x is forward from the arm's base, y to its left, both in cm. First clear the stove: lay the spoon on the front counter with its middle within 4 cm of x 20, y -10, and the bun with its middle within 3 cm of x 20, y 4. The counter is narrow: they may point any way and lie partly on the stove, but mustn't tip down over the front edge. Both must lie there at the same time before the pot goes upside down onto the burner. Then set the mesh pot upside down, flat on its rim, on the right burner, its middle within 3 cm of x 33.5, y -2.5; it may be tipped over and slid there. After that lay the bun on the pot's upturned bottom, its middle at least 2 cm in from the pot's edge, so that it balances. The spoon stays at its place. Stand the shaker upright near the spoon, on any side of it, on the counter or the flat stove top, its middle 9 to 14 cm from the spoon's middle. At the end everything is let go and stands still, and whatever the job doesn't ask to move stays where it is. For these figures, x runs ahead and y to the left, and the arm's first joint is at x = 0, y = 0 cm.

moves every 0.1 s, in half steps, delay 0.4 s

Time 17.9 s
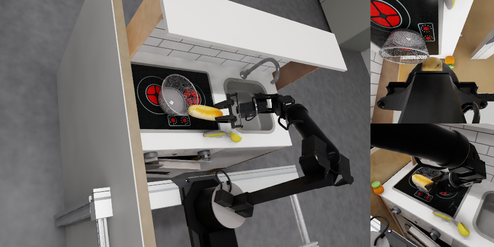C552 R612651333426566490486500599029

R486542479
R488526486
R490522491499498501490
R491526492
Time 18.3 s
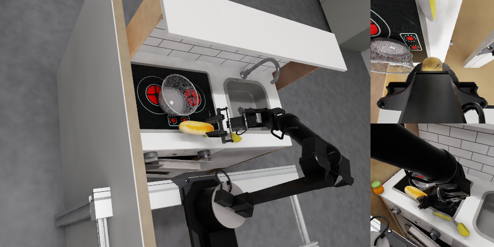C552 R611659326428568489483498598029

R493526493
R491522495
R491520495
R493518493
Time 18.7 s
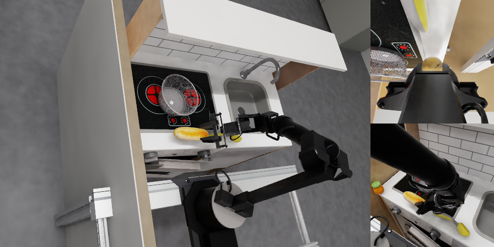C552 R610664325428568488482498598029

R493518493
R494518495
R496514496
R496508496499500501524
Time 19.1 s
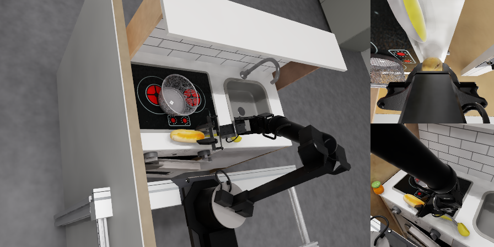C552 R609667324428568488482498598029

R494504497500500500524
R494504497500500500519
R494506497
R494506497
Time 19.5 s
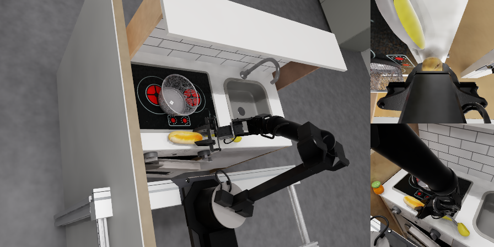C552 R609669324428568487482499598033

R496502496
hold
hold
hold
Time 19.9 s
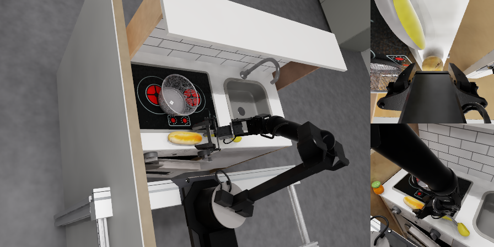C552 R609669324428568488482498598052

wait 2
R500494503503500503500
R500486506506500503500
R499462510507500504500
R495442514510500507500
R478428524513496512489
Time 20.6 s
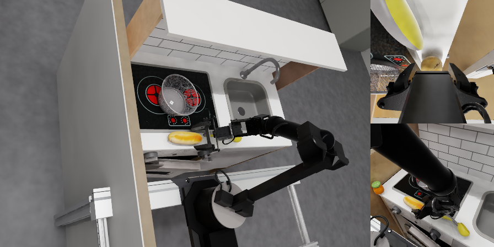C552 R608669324428568488481498598052

R462422530514496521489
R455450529514494521489
R460478523511494515494
R465488517508494512500
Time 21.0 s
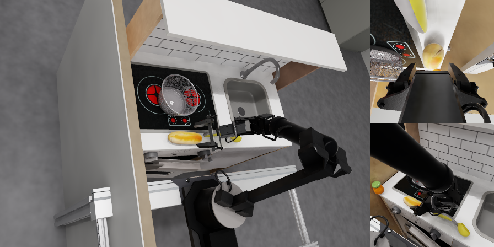C552 R607663325425565489481493598050

R474490517507494510500
R479494514503496508500
R488496508502496507500
R490500505
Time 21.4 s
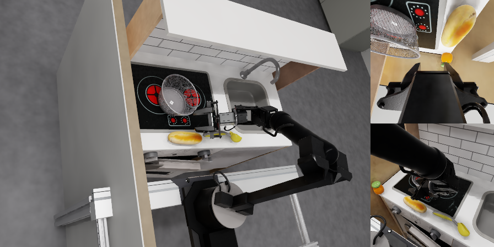C552 R598653330417555493480482596037

R489502506502498504500
R486502509503498506500
R488502510503498506500
R489502509503498506500
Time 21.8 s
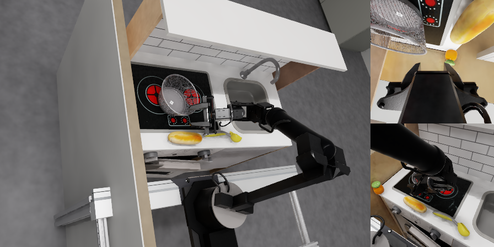C552 R595653332415552493479480596037

R493502507
R496500504
R500498506
R502498504
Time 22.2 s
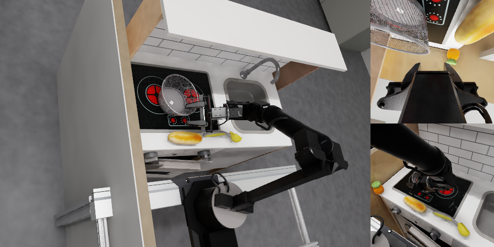C552 R592654333413549492479477595037

R502498504
R500498506
R500498503
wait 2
R500506503
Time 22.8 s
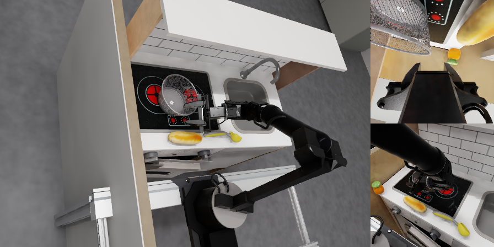C552 R592654333413548492479477595037

R499514504
R499526507
R498536509
R497534506
R497524503
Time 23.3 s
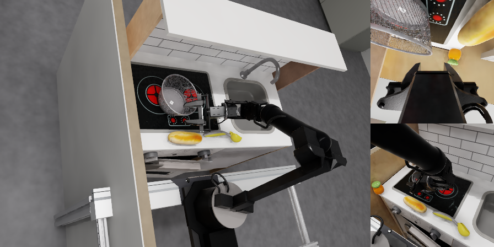C552 R592655333413548492479477595037

R499512501500498500463
R500504500499500499463
R500500500500500500478
R500502500500498500493
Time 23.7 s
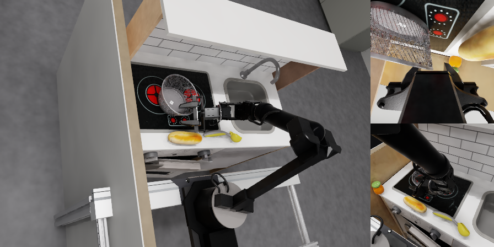C552 R591661335413548492479477595037

R500500500500500500493
R500500497500500500493
R501492499
R501486501
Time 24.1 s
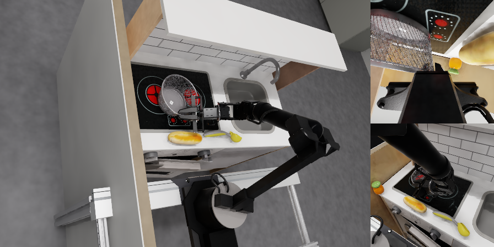C552 R591661335413548492479477595008

R503474500
R503466500
R504466501
R506472500
R504484498
R501492499
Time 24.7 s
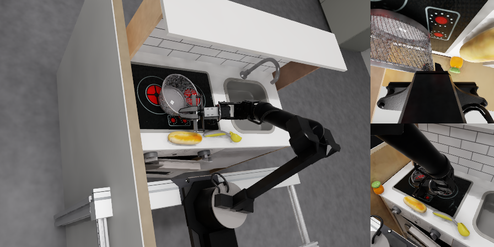C552 R591659335412548493480478595008

R501494499
R501496499
R501496499
R503496500
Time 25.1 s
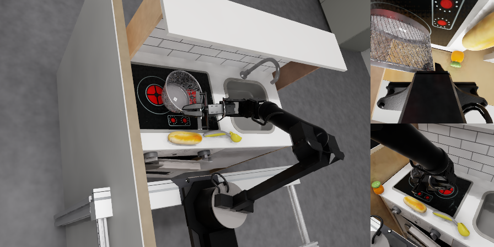C552 R591656335412548492479477595008

R501496499
hold
hold
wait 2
R501500501500500494493
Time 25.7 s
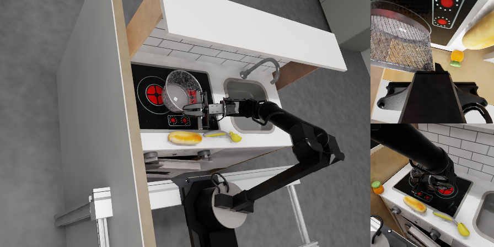C552 R591655335412548492479477595008

R504500501500500489493
R506502503502502477493
R506502505503502467493
R507500507504500463493
R506500505504498460493
R506500505504498460493
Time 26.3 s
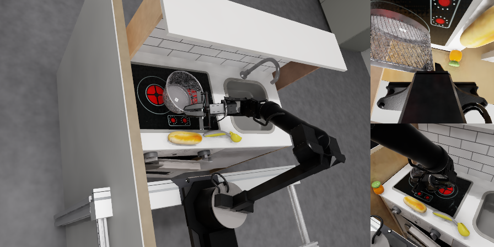C552 R593655335416554492478480596008

R505498507504500460493
R505500507505500462493
R503498506505498462493
R503498506505498462493
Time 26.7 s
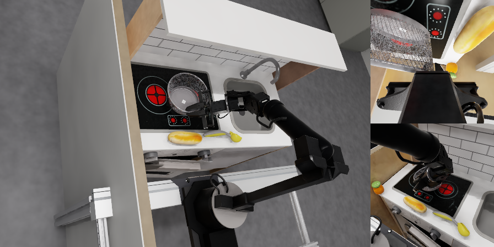C552 R596656336435575491473488596008

R503498508505498462493
R502498507504498463493
R502500507504498463493
R502500507504498463493
